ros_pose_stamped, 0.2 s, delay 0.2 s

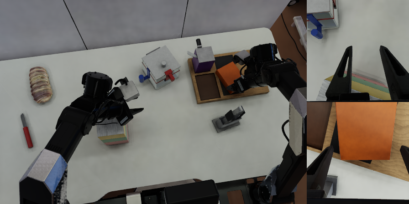R 397 -307 64, 33 11 -94, 34 -94 1, 97. L 329 79 173, 24 -70 -67, -95 -32 -1, 41. Camera 71 65 922, 32 -5 -95, -15 -99 0
right_pose: {position: {x: 0.3966, y: -0.3067, z: 0.0642}, orientation: {x: -0.969, y: -0.172, z: -0.177, w: 0.028}}
right_gripper: {position: 0.0965}
left_pose: {position: {x: 0.3289, y: 0.0793, z: 0.1730}, orientation: {x: 0.741, y: -0.535, z: 0.330, w: 0.235}}
left_gripper: {position: 0.0412}

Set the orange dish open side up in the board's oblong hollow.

right_pose: {position: {x: 0.3981, y: -0.3040, z: 0.0385}, orientation: {x: -0.970, y: -0.172, z: -0.172, w: 0.026}}
right_gripper: {position: 0.0936}
left_pose: {position: {x: 0.3288, y: 0.0792, z: 0.1730}, orientation: {x: 0.740, y: -0.536, z: 0.330, w: 0.235}}
left_gripper: {position: 0.0416}
